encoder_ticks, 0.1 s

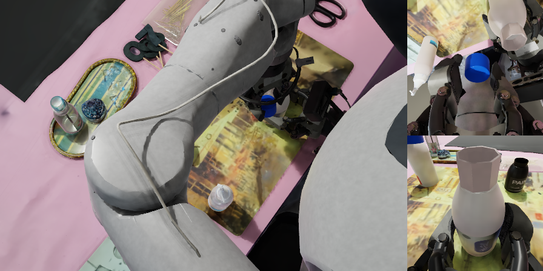R joints -128 -76 78 -98 -86 5 -35, 256 -172 60, 97 21 -10, 21 -98 -1, 59. L joints -3 -105 14 -73 -21 57 -75, 248 -123 165, -19 12 -98, -47 -88 -2, 35. Camera 146 215 988, 18 -26 -95, -82 -57 0
594,1179,2934,939,1068,2104,1649,59,2013,857,2206,1220,1806,2696,1197,35

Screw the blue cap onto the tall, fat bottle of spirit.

601,1164,2918,943,1053,2119,1652,19,1949,853,2253,1189,1629,2700,1341,0
